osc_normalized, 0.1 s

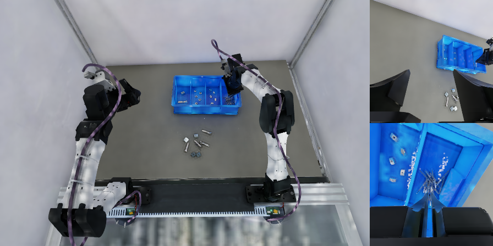R 490 -182 69, 40 11 -91, 29 -96 1, 4. L 332 267 300, 92 -14 -37, 2 -92 39, 84. Camera -149 21 952, 47 3 -88, -1 -100 -4

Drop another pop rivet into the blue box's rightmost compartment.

[-0.001, 0.003, -0.002, 0.004, 0.000, 0.005, 1.00, 0.000, 0.000, 0.000, 0.000, 0.000, 0.000, -1.00]
